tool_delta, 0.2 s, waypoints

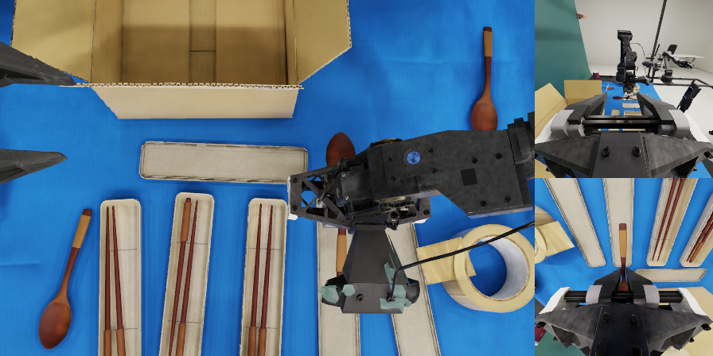R 106 605 94, -3 100 0, -100 -3 2, 6. L -166 383 134, 100 1 -2, -2 -3 -100, 61. Camera 681, 2 98 21, 100 -2 0

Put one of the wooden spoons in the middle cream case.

R517532497498501502494 L500500500500500500500
